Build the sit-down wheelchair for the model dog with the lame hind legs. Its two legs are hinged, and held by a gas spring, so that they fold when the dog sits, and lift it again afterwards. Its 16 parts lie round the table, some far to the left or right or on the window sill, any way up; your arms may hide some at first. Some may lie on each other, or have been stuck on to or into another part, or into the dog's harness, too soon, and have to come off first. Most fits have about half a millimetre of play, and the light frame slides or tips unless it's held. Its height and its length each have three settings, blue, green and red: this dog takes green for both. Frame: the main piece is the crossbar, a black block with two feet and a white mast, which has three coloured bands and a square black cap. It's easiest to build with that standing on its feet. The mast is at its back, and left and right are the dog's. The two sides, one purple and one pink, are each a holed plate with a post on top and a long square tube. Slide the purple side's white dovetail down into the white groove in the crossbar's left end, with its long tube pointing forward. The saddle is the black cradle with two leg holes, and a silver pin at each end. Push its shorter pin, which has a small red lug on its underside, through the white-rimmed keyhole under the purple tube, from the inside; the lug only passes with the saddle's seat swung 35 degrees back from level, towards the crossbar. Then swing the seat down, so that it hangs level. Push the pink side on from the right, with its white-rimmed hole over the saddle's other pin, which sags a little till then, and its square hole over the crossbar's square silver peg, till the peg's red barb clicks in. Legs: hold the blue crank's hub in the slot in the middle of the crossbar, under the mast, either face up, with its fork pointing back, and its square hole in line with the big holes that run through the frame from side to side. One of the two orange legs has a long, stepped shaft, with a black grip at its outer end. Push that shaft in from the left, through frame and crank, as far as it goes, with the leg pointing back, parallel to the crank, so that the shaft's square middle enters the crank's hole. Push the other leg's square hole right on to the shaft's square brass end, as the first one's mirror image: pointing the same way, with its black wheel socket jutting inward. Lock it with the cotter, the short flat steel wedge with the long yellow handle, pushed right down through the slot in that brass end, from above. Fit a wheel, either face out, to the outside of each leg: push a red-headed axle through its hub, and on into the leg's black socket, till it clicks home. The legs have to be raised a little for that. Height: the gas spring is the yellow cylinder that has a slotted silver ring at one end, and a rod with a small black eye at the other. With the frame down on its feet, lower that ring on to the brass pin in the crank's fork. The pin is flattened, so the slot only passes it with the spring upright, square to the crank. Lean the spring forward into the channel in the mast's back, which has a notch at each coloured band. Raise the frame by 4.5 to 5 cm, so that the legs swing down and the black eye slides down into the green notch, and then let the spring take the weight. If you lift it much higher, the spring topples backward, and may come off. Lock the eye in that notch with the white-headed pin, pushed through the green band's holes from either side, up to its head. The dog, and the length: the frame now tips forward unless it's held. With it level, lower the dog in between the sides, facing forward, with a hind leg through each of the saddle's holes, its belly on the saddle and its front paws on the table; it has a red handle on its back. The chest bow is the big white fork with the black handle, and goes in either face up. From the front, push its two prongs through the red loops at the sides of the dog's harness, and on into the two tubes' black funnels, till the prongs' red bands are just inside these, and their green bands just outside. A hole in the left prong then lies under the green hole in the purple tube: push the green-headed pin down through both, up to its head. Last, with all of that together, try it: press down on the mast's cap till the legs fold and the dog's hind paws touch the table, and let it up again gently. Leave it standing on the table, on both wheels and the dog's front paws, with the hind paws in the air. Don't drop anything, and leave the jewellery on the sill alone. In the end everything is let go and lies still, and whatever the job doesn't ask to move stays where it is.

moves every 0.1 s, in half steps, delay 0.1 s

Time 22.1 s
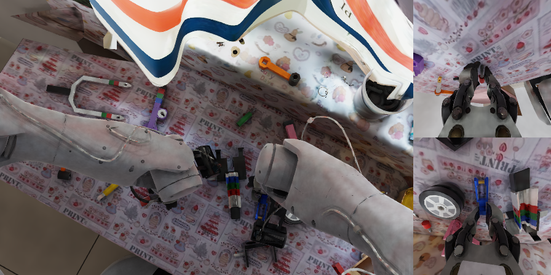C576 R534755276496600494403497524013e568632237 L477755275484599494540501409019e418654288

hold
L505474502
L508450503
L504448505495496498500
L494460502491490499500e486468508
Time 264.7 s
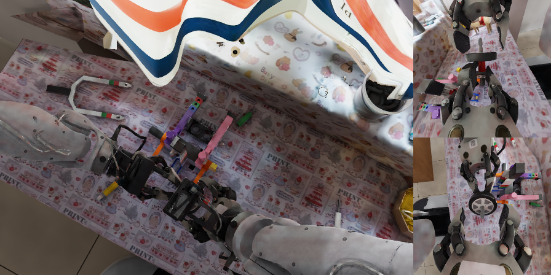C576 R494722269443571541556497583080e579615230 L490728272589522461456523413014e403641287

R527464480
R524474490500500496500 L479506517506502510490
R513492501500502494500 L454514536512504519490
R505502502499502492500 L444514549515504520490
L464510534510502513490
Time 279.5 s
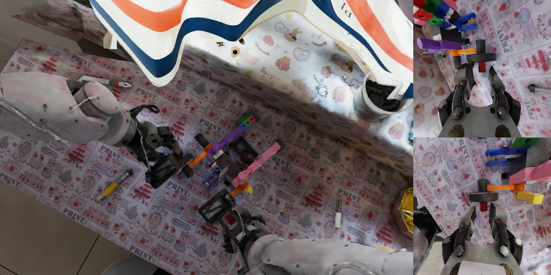C576 R514748260468587538578501563030e582628230 L484748296559579484428543445029e405631290

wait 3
R509478490 L485480506
R518456480 L469460509
R527454487498506494500 L466460507499494503500
R532462493496514491500 L471468503498488505500
R529472501494522490500 L475480497496480510500
R530482505489528485500 L478488494493472514500
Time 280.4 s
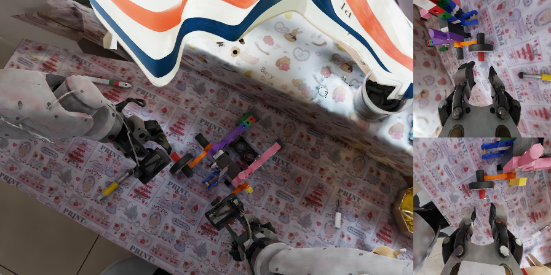C576 R521740256477590536583499556030e584622228 L477741297556582489431538438029e398626286

R529486507489530483500 L483492490492470516500
R525486509489530485500 L485494489492470516500
R527488508488530486500 L487494490493470516500
R527490508487530484500e476484514 L485494489493468516500
R528490510489528485500e470480517 L486494488491468515505
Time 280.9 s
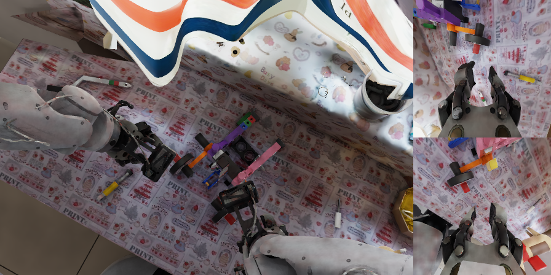C576 R529738255501596527595491530030e583620228 L472740295544590498448524418029e393625283

R530488514491526484500 L487494490491470515505
R535492511492526486505 L485496491493470516505
R534494510494524490505 L485496491493470516500
R537500506492522492500e479474507 L486498488493470516500
R541502505493522494500e475468508 L487498490493470516500
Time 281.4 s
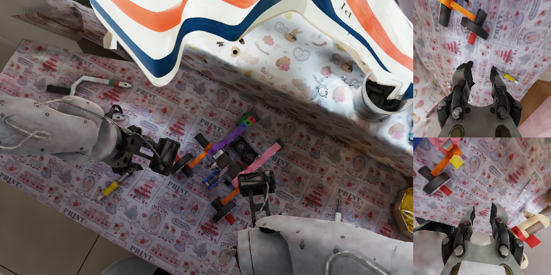C576 R537737256515597517598483511034e580618230 L468740293532595502470512405035e392624282

R550498512499516492500 L486500486492470516500
R549500508500516496500 L486500486492470516500e503508503
R552506505499516498500e500478494 L486502486493470516500e506510504
R555508503500514500500e496472495 L488504486493470514500
R561506507503508501500 L487504484492470516500
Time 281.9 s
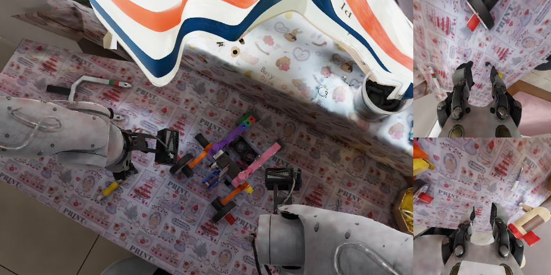C576 R547739256519597512598481497034e579613230 L463740291516599503498503400036e393625283

R561508505503508503500 L486504486492470516500
R564510502504510505500 L486506486492470516500
R561512501505508507500 L485508489493470516500
R564512502507508506500e526494479 L486508488493470516500
R562512503507508506500e522494480 L485508489492470516500
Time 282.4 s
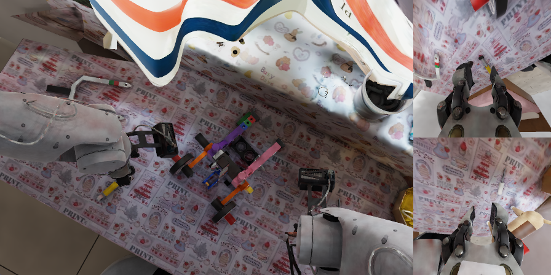C576 R562743256514598514599487490034e585611225 L458741287499600497530498405036e398627286

R542506502503506501500 L491506495496484510500
R536504503503504501500 L494506496497486508500
R534506503503504503500 L491506493497482508500
R539506501503506503500 L491504495497484508500
R527504502 L494504496497488508500
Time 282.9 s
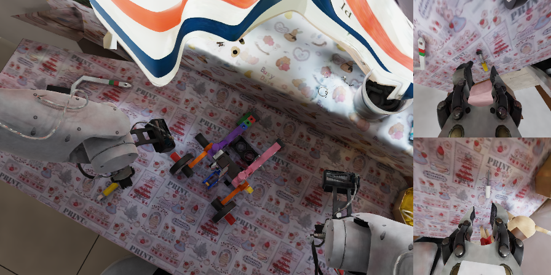C576 R571745256511598516599491487034e588611222 L456743284491599492546497411036e401629288

R516502502 L492506497498484510500
R508498503 L489506494496480510500
R503498503 L491506493496480510500
R503498503 L496504500498490505500
R503498503 L497504497498492505500
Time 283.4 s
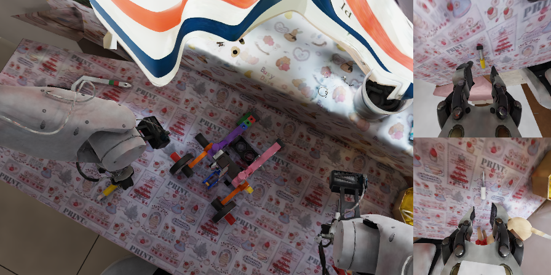C576 R573745256511598516599491486034e590611221 L454744283485598488558498418036e403630289

R503498503 L491504495497484508500
R503498503 L491506495495482509500
L492506497497486508500
L497502499500494504500
hold
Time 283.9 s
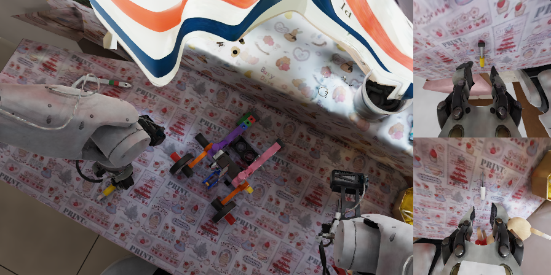C576 R573745256511598517599491486034e590611221 L452745282480597483567500426036e404631289

hold
hold
R500506500 L500506500
R501510502 L497510499
R500514500 L497512499
R500514500 L497514499
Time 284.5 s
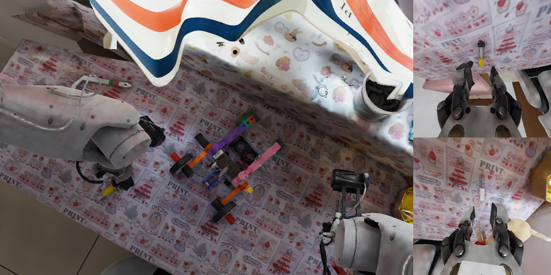C576 R574746257512598517599491485034e590612221 L452746281480597483567500426036e404632289

R497512499 L497512499
R497512499 L495512498
R497514499 L495512498
R498516501 L495514498
R500516500 L497514497
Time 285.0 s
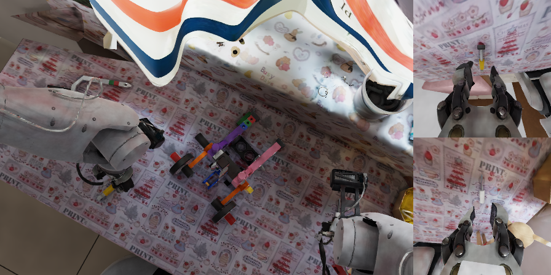C576 R574749257512598517598491485034e590615222 L451748281481597483567500426036e405633289

R499514498 L495512498
R497514499 L495512498
R497514499 L496514500
R497512499 L497510499
R497512499 L495510498
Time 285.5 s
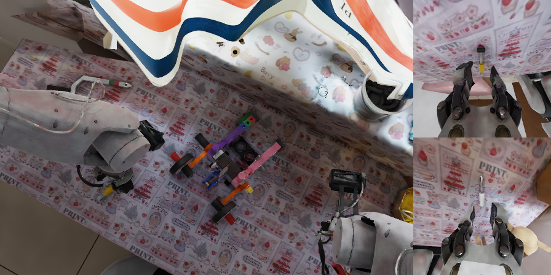C576 R575751258512598517598491485034e589617223 L451751280481597483567500426036e406635290

R498512501 L495512498
R498514501 L495514498
R497510499 L497510499
R497512499 L497510499
R498514501 L497512499
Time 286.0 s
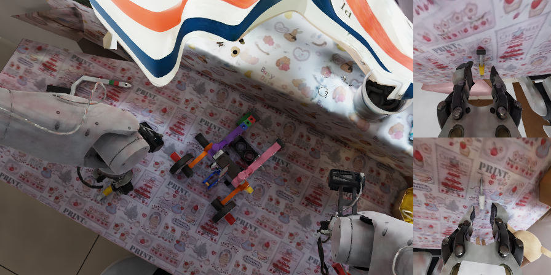C576 R575753258512598517598491485034e589619224 L450753280480597483567500426036e406636290

R499514498 L495514498
R497510497 L495510498
R497506497498498501466 L497504499498500501464
R497502499498498501466 L498502501498502501464
R497502499500500500479 L498502501500500500478
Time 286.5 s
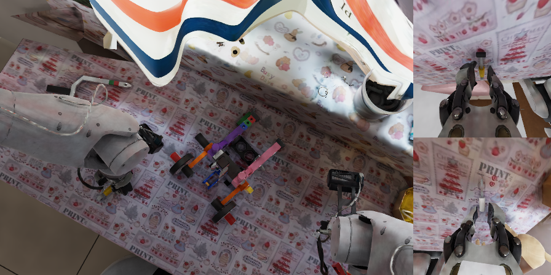C576 R575755258511598517599491486016e589620224 L450755280480596482567500426017e407637290

R497502499500500500490 L498502501500500500490
R497502497500500500490 L498500501500500500490
R497502497500500500490 L498500501500500500490
R497502497
R497502497
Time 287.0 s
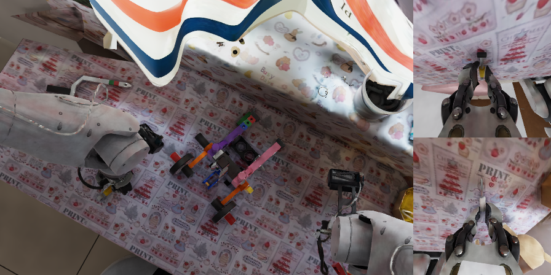C576 R575755259512598517599491486010e588620224 L450755280480596482567500426011e407637290

R497502497
R497502497
R497502497
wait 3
Re476490516
Re453480532
Re440476538
Re435480536
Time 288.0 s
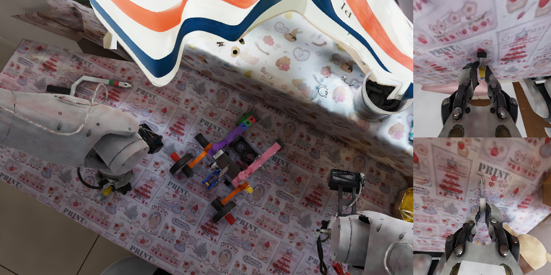C576 R575755259511598517598491484010e582618228 L450755280480596482567500426011e407637290

Re432484535
hold
hold
hold
hold
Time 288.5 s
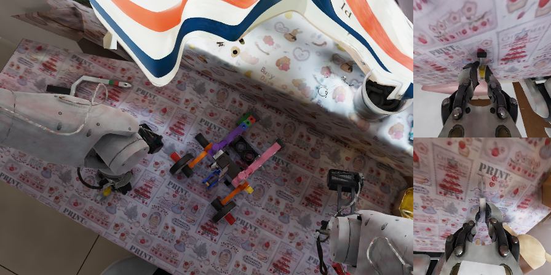C576 R575755259512598517599490486010e573614233 L450755280480596482567500426011e406636289

hold
R499482498 L504474500501500497490
R499464498 L508446499
R495454504501500502491 L535450496510504487490
R488456507502502506491 L560468494519508477490
R480464504503502507491 L573478487522508474490
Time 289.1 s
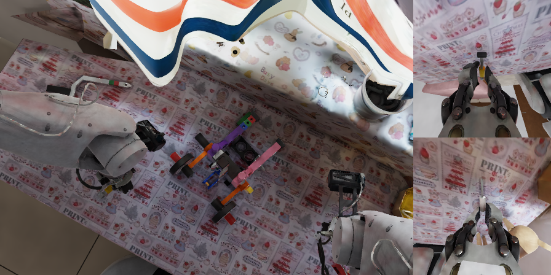C576 R573750257510598516599492486010e573610232 L454747280486598488566500425011e403633288

R474470504502502510491 L575480488523508473490
R482482503501502508491 L547488487512506482490
R483482505503502507491 L544488486512504482490
R472478501504504509491 L560486493520506475490
R467474503503504512491 L567484483522508469490
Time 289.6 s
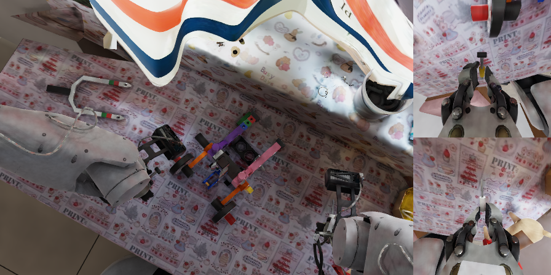C576 R566744257502599517599501484010e574604229 L471743279510599509561501421011e401635287

R467472503503502512491 L559486486522506469490
R467474503503504512491 L550486486520504470490
R465476499504504514491 L545486488520502470490
R464478497504504514491 L537488489518502471490
R466478497504504514491 L532488489518502471490
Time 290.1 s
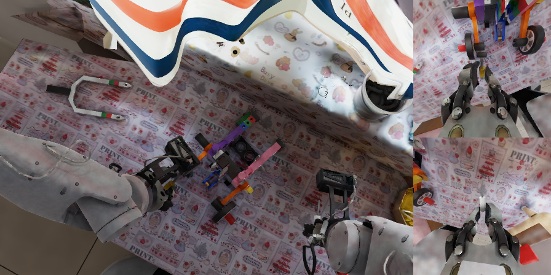C576 R557739255491598518597513481010e577601226 L485739278537588528559501419011e398640284

R464480497504504516491 L526488494520500470490e473534472
R465482495503506518491 L522490491517500469490e473536470
R466486492503506518491 L518494492517498469490
R466486492503506518491 L518494497518500471490
R463488489504504520491 L518494497518500471490
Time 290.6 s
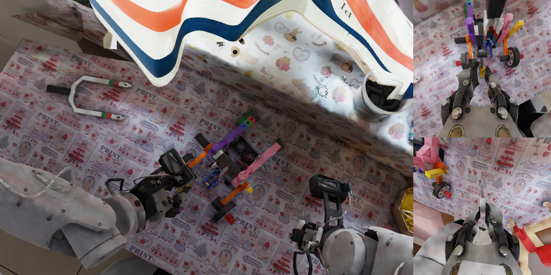C576 R548735253478595521594527477010e581600223 L491735278559569542558500419011e394647279

R464492487505506522491 L523492497519500468490
R465494482502506521491 L523494497520498470490
R465494482502506521491 L523492499520496470490
R466494486504506520491 L522490500519492473490
R472496485502506516491 L518492501515492479490e505550470
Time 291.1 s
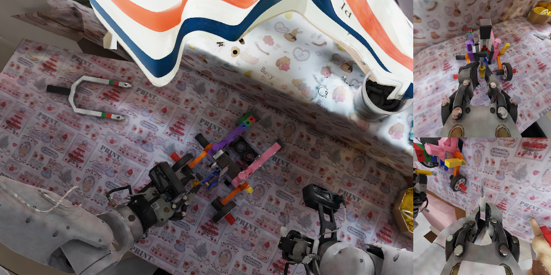C576 R537733249460588526585546474010e587603220 L498731279574537556560499420011e395658274

R479498487501504513491 L515494500510494483490e503540471
R491498493500502506491 L515494505512492482490
L517496504513492484490
L513500501508494488490
R503500503 L506506500504496494490
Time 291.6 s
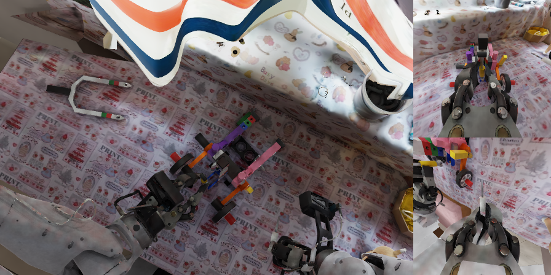C576 R534733247455585527582551473010e589605219 L501729280575520562564498423011e397667269

R503500503 L503512501
L503512501
L503510501
L502508499e496512484
L502504499e494510485
